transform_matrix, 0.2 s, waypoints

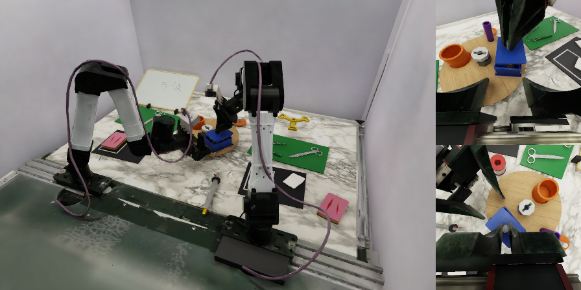R 348 -46 101, -20 73 -65, 97 26 -1, 15. L 290 -4 53, 85 -48 -21, -49 -87 -3, 87. Camera -473 -370 673, 75 29 -59, 37 -93 0
right matrix: -0.160 0.966 -0.204 0.348 0.633 0.259 0.729 -0.046 0.757 -0.012 -0.653 0.101; gripper: 0.015
left matrix: 0.171 -0.495 0.852 0.290 -0.128 -0.868 -0.479 -0.004 0.977 -0.027 -0.211 0.053; gripper: 0.087

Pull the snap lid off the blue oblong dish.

right matrix: -0.149 0.968 -0.202 0.342 0.644 0.250 0.723 -0.048 0.751 -0.023 -0.660 0.125; gripper: 0.000
left matrix: 0.232 -0.496 0.837 0.268 -0.155 -0.868 -0.471 0.019 0.960 -0.020 -0.278 0.059; gripper: 0.088
